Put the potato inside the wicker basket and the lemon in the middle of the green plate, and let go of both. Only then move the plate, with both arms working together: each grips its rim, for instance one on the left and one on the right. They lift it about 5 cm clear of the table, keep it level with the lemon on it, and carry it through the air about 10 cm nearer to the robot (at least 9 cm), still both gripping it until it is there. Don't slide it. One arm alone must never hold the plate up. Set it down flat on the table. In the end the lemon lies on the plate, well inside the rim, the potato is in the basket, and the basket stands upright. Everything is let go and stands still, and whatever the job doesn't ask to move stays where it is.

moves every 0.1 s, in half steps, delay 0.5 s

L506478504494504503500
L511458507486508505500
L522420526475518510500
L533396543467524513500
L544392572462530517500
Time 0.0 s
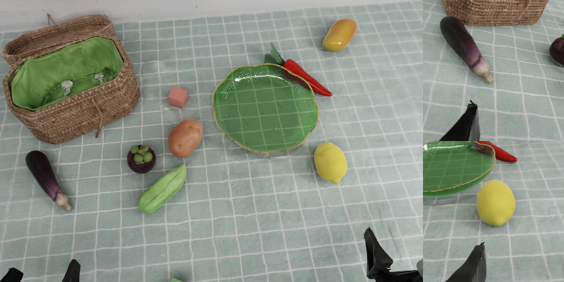C563 R579641281492537592600502507100 L434641266500539592598480509099

L551400592458534519500
L559426611458534521500
L566446622458536521500
L578476625460536519500
L582496627462536519500
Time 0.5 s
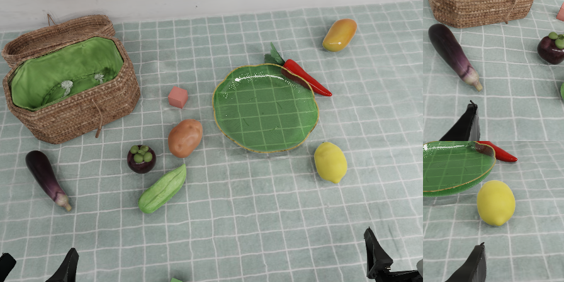C563 R579641281492537592600502507100 L438626272508554584599487500099

L588522622464536517500
L591538616467534515500
L594558606469534515500
L594572598469532513500
L593590584471532514500
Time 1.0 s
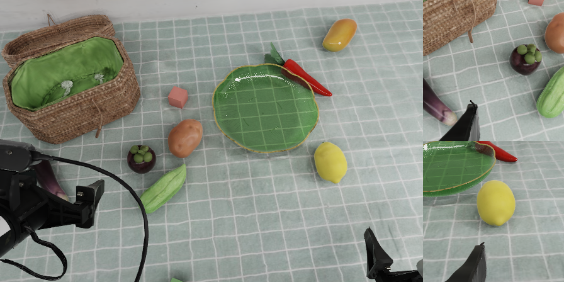C563 R579641281492537592600502507100 L451615298515578561598499478099

L590602572471530512500
L578604553477524510500
L565602539481520506500
L544580522488514503500
L529560514494510501500
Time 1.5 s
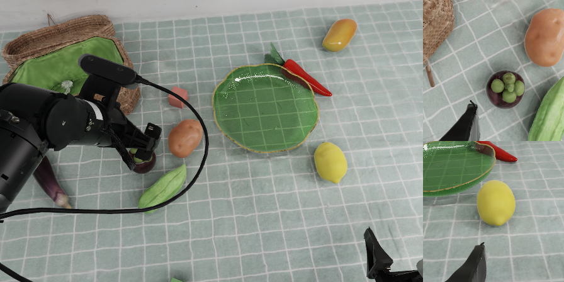C563 R579641281492537592600502507100 L469628322516591538590502457099

L519528508
L515506507
L512498503
L512496503
L510496503
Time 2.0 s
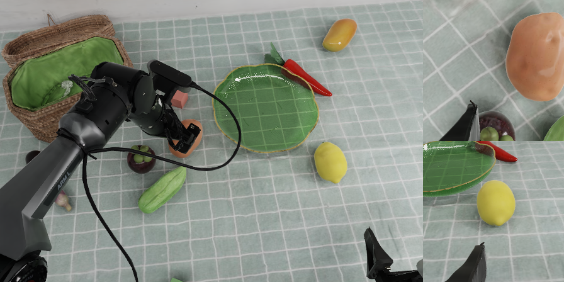C563 R579641281492537592600502507100 L479649329514596523584501446099

L510496501
L510498501
L508498503
L504500502
hold
hold
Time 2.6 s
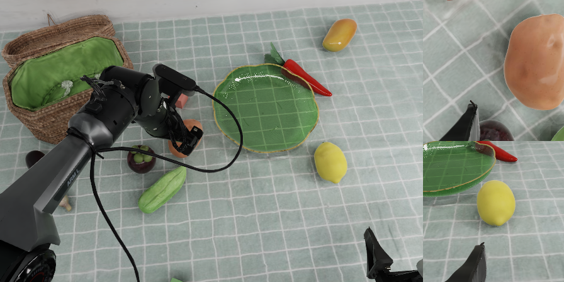C563 R579641281492537592600502507100 L480650330514596523583501445099

hold
L503516508498504500494
L508530519500508500494
L514554525500510500500
L514568529500508500500
L512568525
L510562521
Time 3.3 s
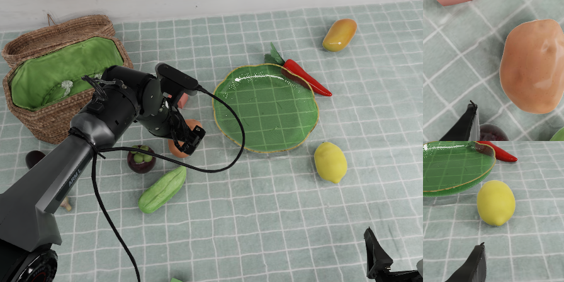C563 R579641281492537592600502507100 L482650331515596523583500444097

L507546517
L507534513
L505516508
L504504504
hold
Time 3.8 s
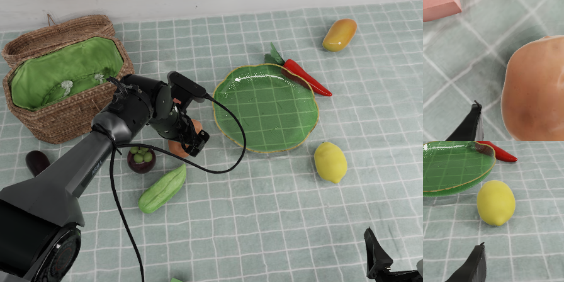C563 R579641281492537592600502507100 L484663335516596521580500440094

hold
hold
hold
L500498500500500500460
L500498500500500500460
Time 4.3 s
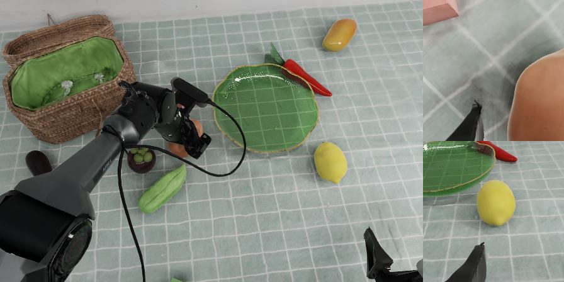C563 R579641281492537592600502507100 L485668336516596522580500440094

L500498500500500500460
L500498500500500500475
L500498500500500500476
L500498500500500500477
L500498500500500500477
L491478507502496498490
L481456514504490496490
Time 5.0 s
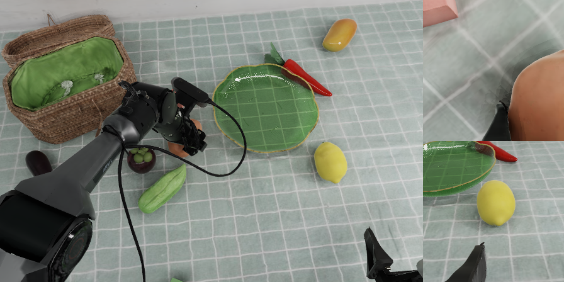C563 R579641281492537592600502507100 L485668337516596522580500440063

R498488502490500499500 L460416527509478493490
R496478504480498498500 L443382535513468491490
R491458517464496497500 L422366542515458489490
R487444531452496496500 L410362541515454489490
R482446553446494496500 L390382543513446491490
R474454568442494493500 L376398548511438491490
R469478586440494493500 L359428553509428491490
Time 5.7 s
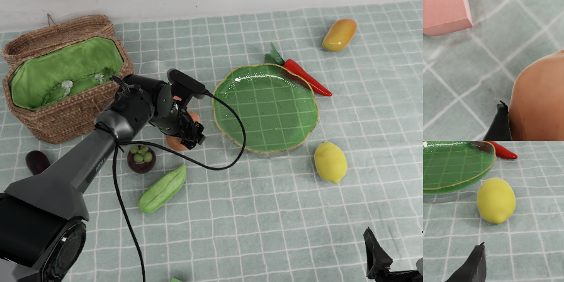C563 R578640281492542590600503508100 L482657340518594528584500446063

R468496598438496493500 L349450556507424489490
R465528607441496489500 L341476555505420488490
R461552611441496489500 L337500555501420488490
R464574597449496490500 L348514544501426488490
R469588582457498490500 L359518534501432490490
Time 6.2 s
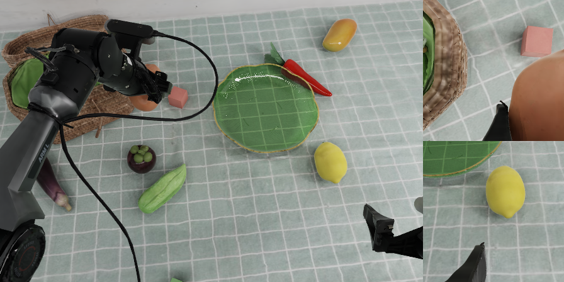C563 R573630294491576564599503511100 L460632352511589545599495486063

R482574553474498494500 L390514521501448492490
R489560531486500497500 L415508513500460496490
R497532516 L450506504500478498490
R497510512 L472504500500488500490
R499500508 L484504499500494502490
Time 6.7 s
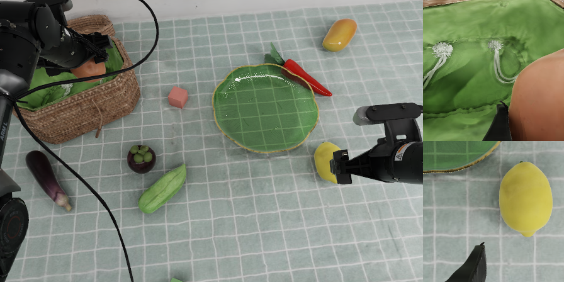C563 R566644314496595530599500513100 L431631363495587549593486535063

R500498506 L486504499
R500498506 L488504499
R500498506 L486504499
R500498506 L490504499
R500498506 L494504500
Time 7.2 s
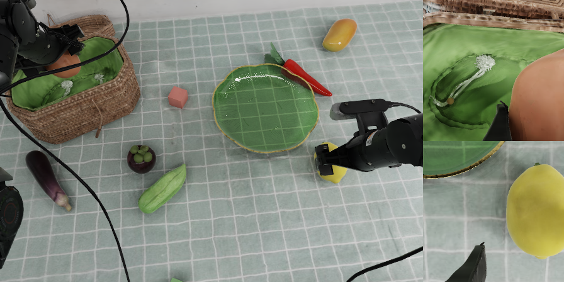C563 R565650316497597525599500513100 L425631364491587549588484546063

R500498504
hold
hold
hold
R500516506500496500494 L498520502496502500490
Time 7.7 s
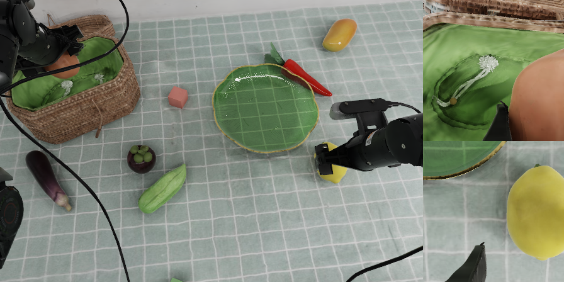C563 R565650317497597526599500512100 L424632364489587548587485547063

R499532512500494500494 L498544504492504499490
R499554518500492500500 L497582508488506497490
R499570518498492500500 L497612510484508497490
R501572514 L499624508482508495490
R501566510 L501622506482508495490
R501550506 L504602502484506495490
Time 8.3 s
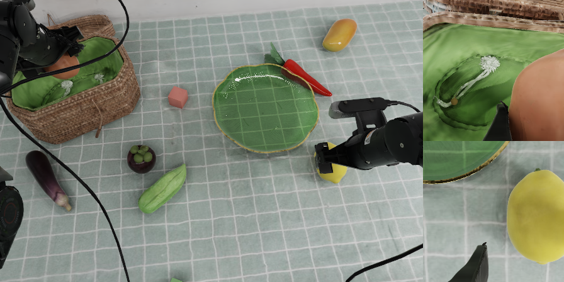C563 R565651318497596527599500514094 L423633364489587548587485547063

R504540502 L506586502486504495490
R504524498 L506562500490502495490
R504516494 L504544502494502496490
R505510490 L504520504
R505508490 L503506506
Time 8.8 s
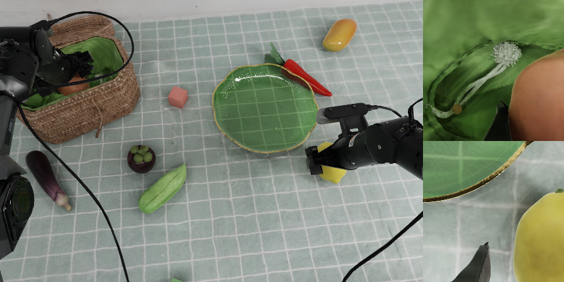C563 R564664323496596527598499518094 L422658365492593537588490546063

R505508490 L504500504
R505506490 L504498504
R505506490 L504498504
R502504494 L504498504
L504500502
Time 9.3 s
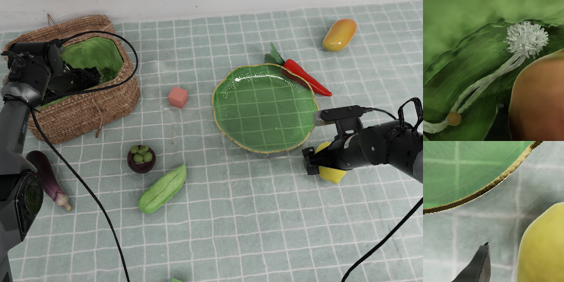C563 R564666324496596527598499518094 L422665365493594533588490546063

hold
hold
hold
hold
R500498500500500500460 L500502500500500500520
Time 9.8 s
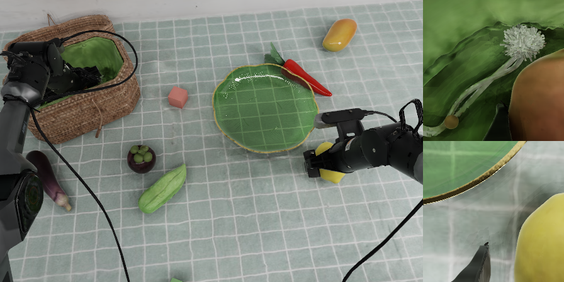C563 R564667322496597526599500517094 L422665365494594534589489545063

R500498500500500500460 L500502500500500500520
R500498500500500500461 L500502500500500500515
R500500500500500500479
R500500500500500500481
R500498500500500500482
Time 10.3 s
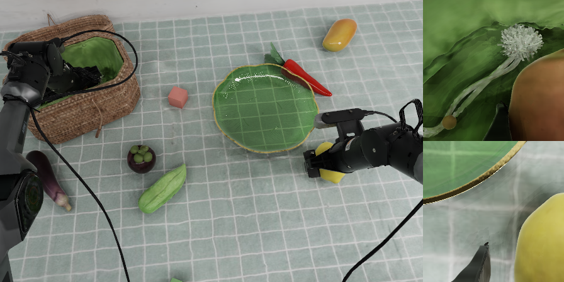C563 R564667322496597526599500517070 L423665365494594534589489545074

R500500500500500500482
R493476511 L500474498504500500500
R486454521 L502448496506500502500
R466418545500498500490 L502408494512500503500
R448392566 L504376494518500505500
R424398588502496500490 L505366490520498506500
R412424599498494500490 L503370488518498505500
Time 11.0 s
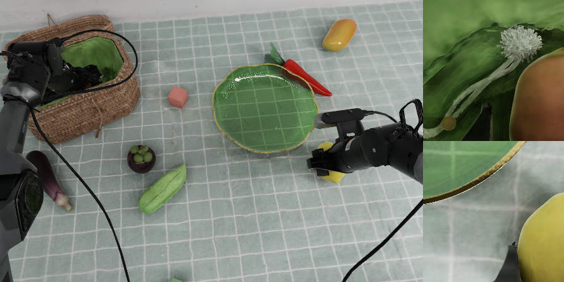C563 R564666323496597525599500517058 L423664365494594534589489545082

R401470600496494498490 L505398488512498505500
R395502600496496496490 L505422488508500505500
R405538582 L505450492506500504500
R418560567498498496490 L504470494
R444568544 L504482496
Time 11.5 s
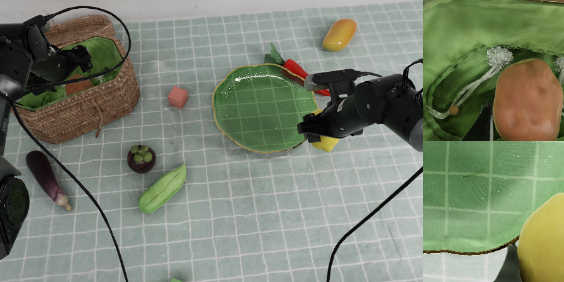C563 R553649338494596527598501519058 L422643366493589545589485544082

R461568529 L504488496
R476552518 L504490496
R485538517 L504490496
R489516513 L502492496
R491502509 L502496498
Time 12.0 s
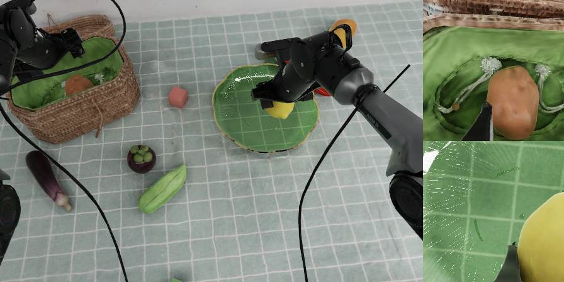C563 R534659355494597524597500523058 L423634365491587549589485543082

R494498505
R494496503
R494496503
R496498504
R498498504
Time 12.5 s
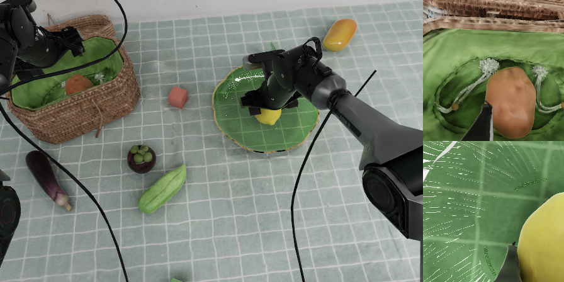C563 R532666357495597524598500522058 L423633365491586549589485543082

R498498504
hold
hold
hold
hold
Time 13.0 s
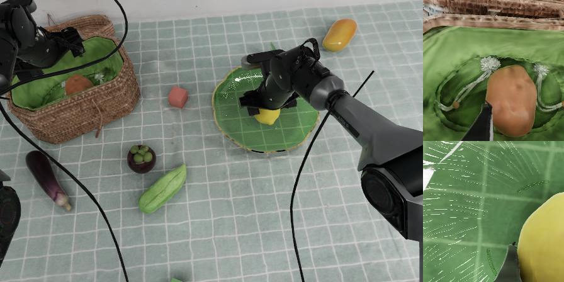C563 R532666357495597525597499522058 L423633364491587549589486543082

hold
hold
hold
R500500500500500500522 L500502500500500500460
R502500498500500500522 L500502500500500500460
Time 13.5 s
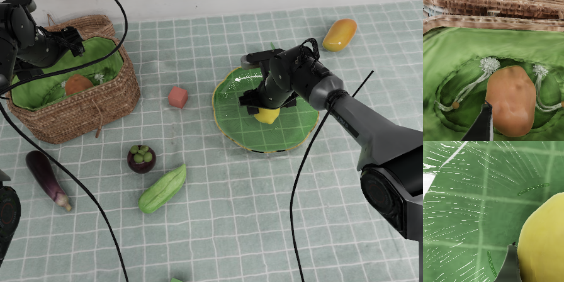C563 R531665357495597525597499522058 L423633364491587549589485543082

R500500500500500500515 L500502500500500500466
R500500498 L500502500500500500485
L500502500500500500495
hold
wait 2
R502488496 L520500498497516508500
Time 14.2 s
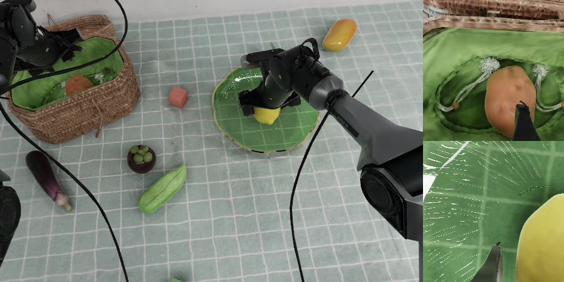C563 R531665358495597525597499522079 L423633364491587549589485543034

R502476494 L542496497499532516500
R503450488 L581494491497564532500
R505426482 L608488485499586542500
R516414473495498510500 L624480480500602550500
R529414468492498519500 L628476476502606554500
R544444474487498533500 L625478470506608555500
R558478479484500543500 L623480464506608555500
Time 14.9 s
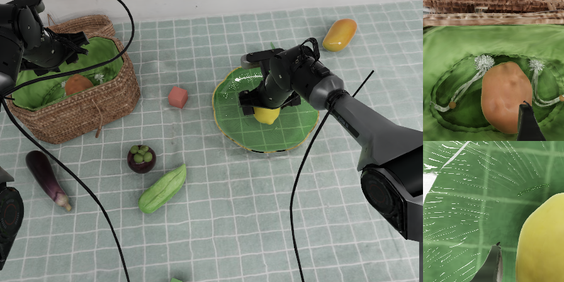C563 R532664357495597525597499522079 L429634363492587548595492530034

R567502488490504547500 L618482460508608555500
R564504497498508550500 L616482453509606557500
R569496512508514549500 L613482449511606557500
R575488520514518547500 L611482445513606555500
R581488521517520540500 L605482440515606555500
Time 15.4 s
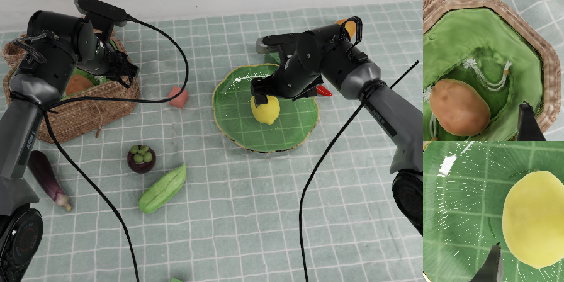C563 R539651352479596519596517521079 L458631357500586552583529452034

R581490519517520532500 L602484436515606555500
R571496512514514521500 L598490432517606556500
R559500509511510513500 L596496430520606554500
R542500505507506507500 L591534441522598552500
R530500502506502504500 L584570451522590548500
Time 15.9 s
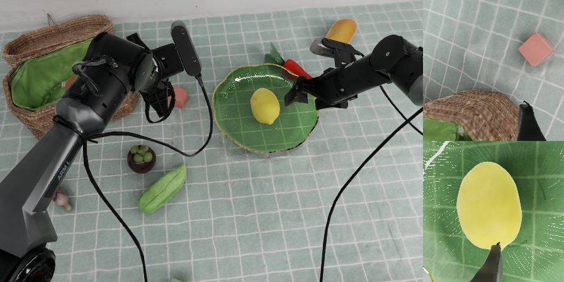C563 R555653354453584526588546510079 L481629346509584554511553416034

R518498501504500504500 L558600477515562533500
R510496501 L532614497508536519500
R504496498 L513598507503516506500
R500498498 L503576506502506502500
L500540506
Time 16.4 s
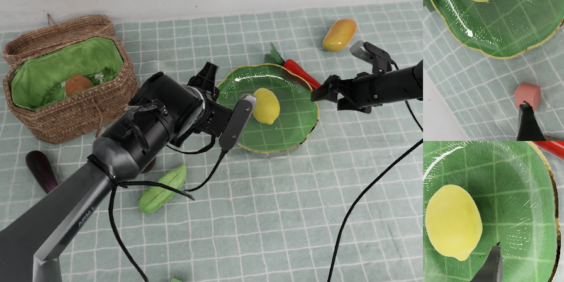C563 R565654355450580533586551507079 L501635333518582555439553441034

L498516506
L496504506
L496504504
L496504504
L496504504
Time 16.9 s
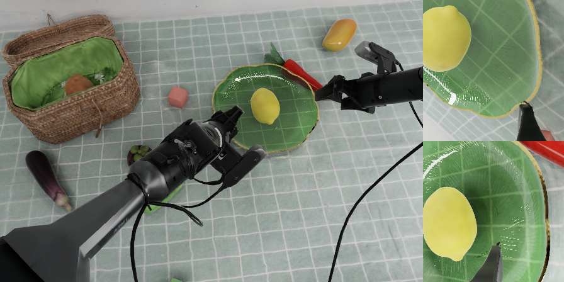C563 R566654355449579534585552508079 L504651332520581555430550450034

L496504504
L498502502
hold
hold
hold
R494512505500500500460 L503512508
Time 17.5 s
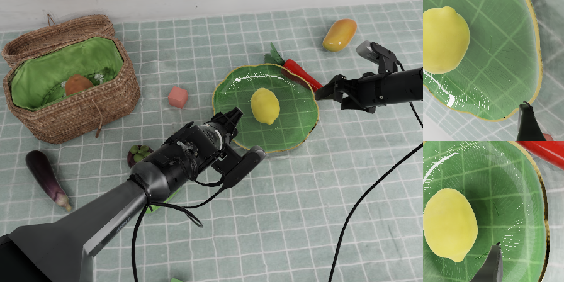C563 R567654355449579535585552508079 L504652333520581555430551450034

R485526509500500500460 L507526517
R477540516500500500469 L512538527
R470552520500500500489 L515542533
R468554523 L517540536
R468550523 L517538536
R474540522 L514528529
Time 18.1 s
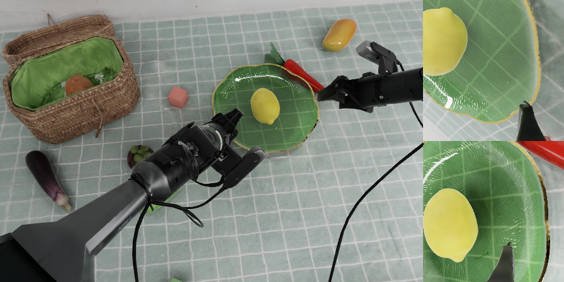C563 R566655355448578535585553507041 L504655334519582554430550449034

R478528522 L510520525
R486514519 L507506517
R493504515 L505496510
R495500512 L503492506
R495500512 L503490506
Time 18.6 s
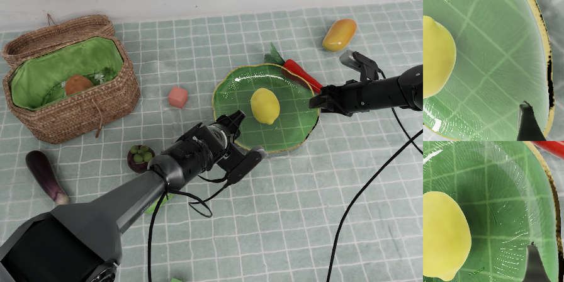C563 R561665357448579533584553507034 L507665339519582554430550449034

R495500510 L504492504
R495500510 L504492504
R497500508 L504494504
R498500504 L502496502
hold
hold
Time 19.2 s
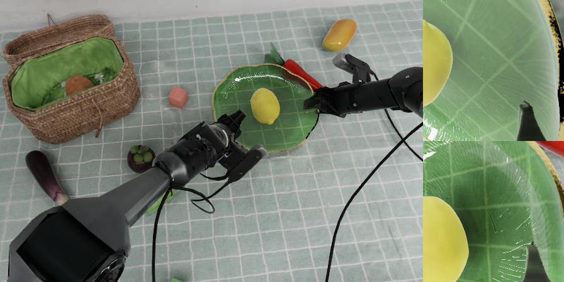C563 R560666359448579534585553507034 L507666341519582554430550449034

hold
hold
R500500500500500500465 L500500500500500500466
R500500500500500500465 L500500500500500500466
R500500500500500500481 L500500500500500500481
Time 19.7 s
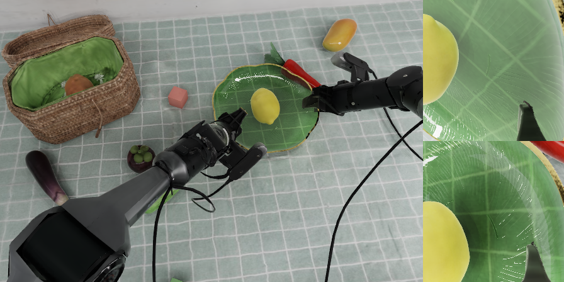C563 R559666360449578535585552507034 L508666341520581555430551450034

R500500500500500500496 L502498500500500498495
R500500500500500500495 L502498500500500498495
R500500498500500500495 L502498500500500498495
hold
hold
hold
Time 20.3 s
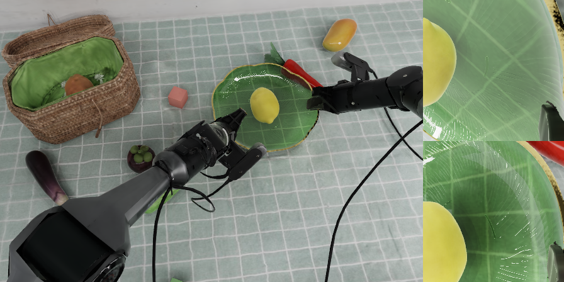C563 R559666360449578535585552507005 L507666341519582554430550450005

hold
R498484498 L502482500
R500468500 L502466500
R500446498 L500444498
R500424498 L500422500
R504422480 L501420482
R505432462 L503430462
R507458438 L507456438
R509482420 L511478421
R511494415 L513492415
R511496417 L513494417
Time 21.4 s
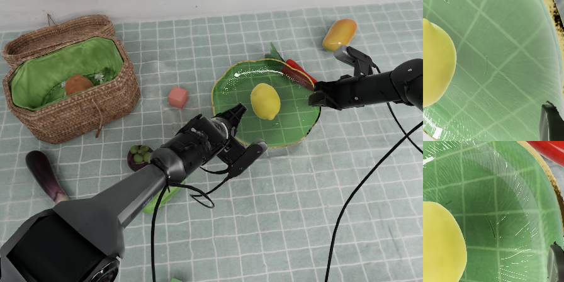C563 R559657359449578536585552507005 L507657340520581555429550450005

R510500423 L510500423
R510508425 L510506427
R508528449 L508526450
R505544468 L506542472
R503546488 L503544490
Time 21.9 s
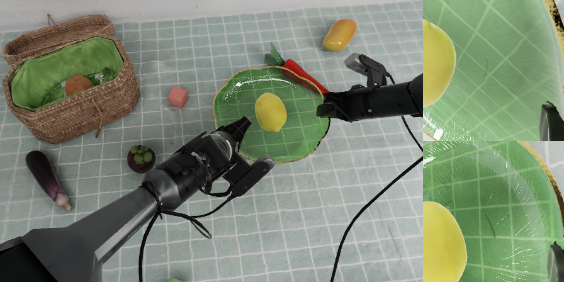C563 R560655344449579534585552507005 L508654326519582553429550449005

R502546494 L502542498
R502538496 L502534498
R502530498 L502526500
R502522498 L502518500
R502520496 L502516500
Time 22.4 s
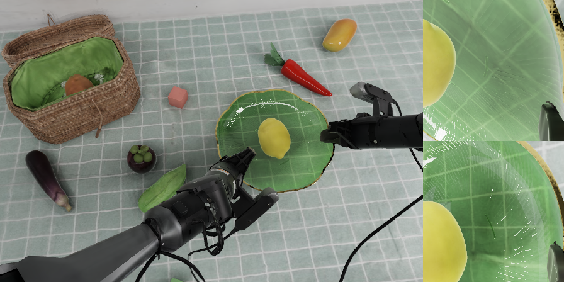C563 R561660334449578536585552507005 L509660316520581555429550450005

R502514496 L502510498
R502510496 L502504498
R502508496
R502508494
R502508494
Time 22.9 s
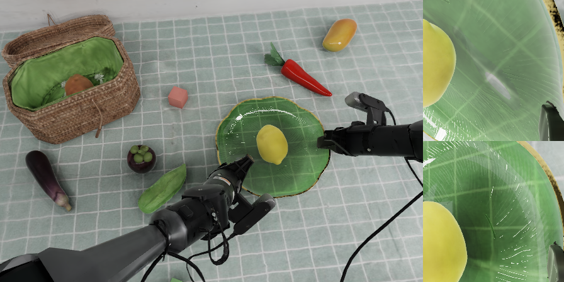C563 R561666334449578536585552507005 L509666315520581555429551450005

R502508494 L502502498
R502506494
R502506494
R502506496
R502506496
R502506496
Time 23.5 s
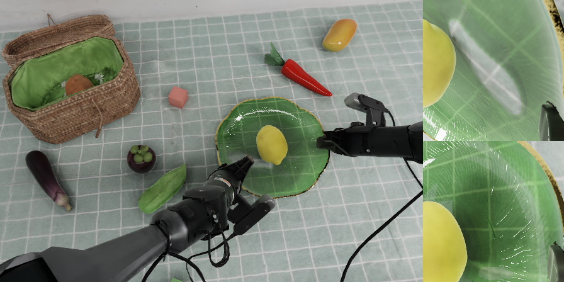C563 R561666334449578536585552508005 L509666316520581555429551451005

R500506496
R500506496
R500504496
R500504496
R500504496
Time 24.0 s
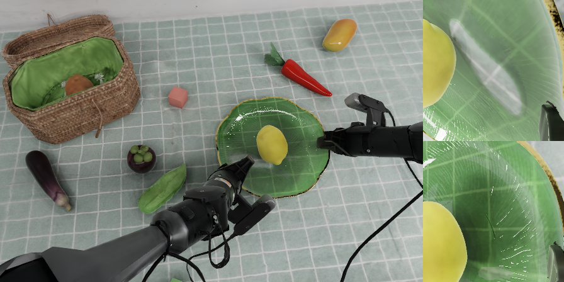C563 R561667334449578536585552508009 L509666316520581555430552450009

R500504498
R500504498
R500504498498500500529 L500502500500500500529
R500504498498500500529 L500502500500500500529
R500498502500500500520 L498502500500502502520
R501484510 L496502500501506506500
R501486510 L496500502501506508500
R501486510 L496500502501504506500
R503488510 L496500502
R516466499 L489478485
R527446488 L484456471
R538418477 L482424454
